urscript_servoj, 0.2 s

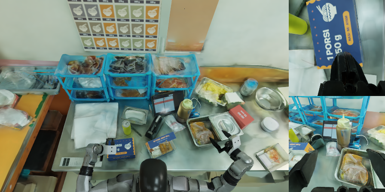R joints -5 -80 -64 13 32 60 85, 240 -336 270, 82 50 -27, 51 -86 -5, 81. L joints 40 82 57 -20 -26 2 -82, 182 245 93, 23 -41 -88, -97 0 -25, 0. Camera -124 37 1131, 57 3 -82, 5 -100 1
servoj([-0.0836, -1.3973, -1.1236, 0.2328, 0.5553, 1.0553, 1.4852]) # right
rq_move(0) # right
servoj([0.6920, 1.4287, 0.9893, -0.3509, -0.4526, 0.0384, -1.4324]) # left
rq_move(255) # left

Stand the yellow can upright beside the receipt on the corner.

servoj([0.6946, 1.4255, 0.9852, -0.3515, -0.4573, 0.0385, -1.4252]) # left
